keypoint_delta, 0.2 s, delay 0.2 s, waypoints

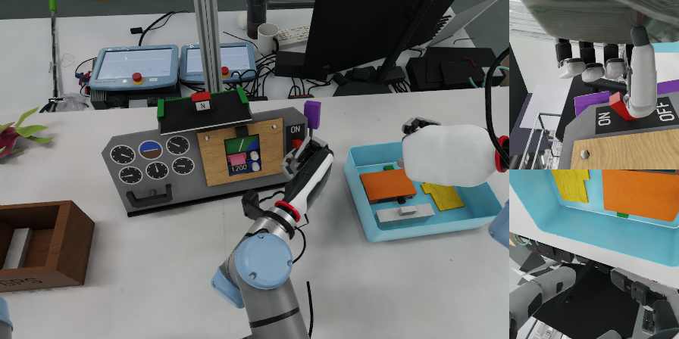R 374 595 420, 26 72 64, -93 37 -4, 37, tips -6 78 237, -4 137 227, -24 81 150, -42 83 144, -64 89 139. L 109 663 470, -21 34 92, 98 1 22, 0, tips 8 114 218, 3 129 218, 19 91 151, 38 92 152, 53 88 141. Camera 794, 0 85 53, 100 -1 0

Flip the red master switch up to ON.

R500499500507498499494504499t500502500i500499500 L502497499502499501502500501t500499500i500500500m500500500
